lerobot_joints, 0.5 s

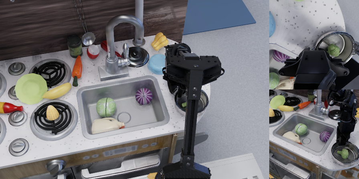R joints -13 26 14 -5 56 42, 318 -87 33, -13 -7 -99, -77 -62 15, 18. Camera -253 166 862, 58 -12 -80, -21 -98 0
{"j1.pos": -13.2, "j2.pos": 25.5, "j3.pos": 14.2, "j4.pos": -5.1, "j5.pos": 56.1, "j6.pos": 41.8, "grip.pos": 37}

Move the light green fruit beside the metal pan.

{"j1.pos": -13.2, "j2.pos": 25.2, "j3.pos": 14.2, "j4.pos": -5.0, "j5.pos": 56.5, "j6.pos": 42.3, "grip.pos": 67}
